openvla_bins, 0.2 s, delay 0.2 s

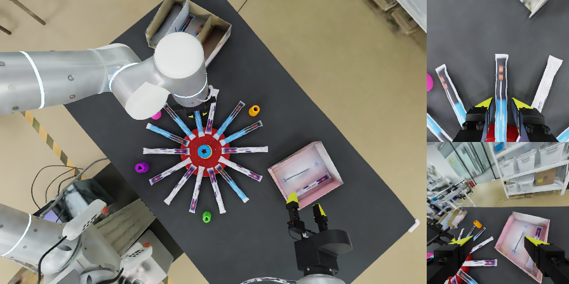R 243 164 636, 9 -73 68, 83 43 35, 85. L -55 -100 830, 4 21 98, 97 -22 1, 32. Camera 845, 0 -5 -100

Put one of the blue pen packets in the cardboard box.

128 128 128 128 128 128 255 128 128 126 128 128 128 0
